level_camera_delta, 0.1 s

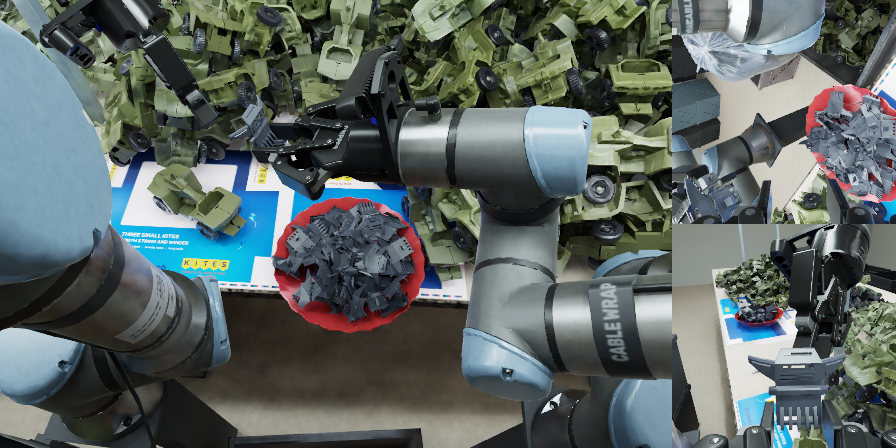R -78 400 361, -88 33 34, 36 1 93, 36. L -164 413 416, 56 63 -54, -24 75 62, 41. Camera 731, 0 85 53, 100 1 0

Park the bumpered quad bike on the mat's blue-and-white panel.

R500500500500500500464 L478571505529529508499
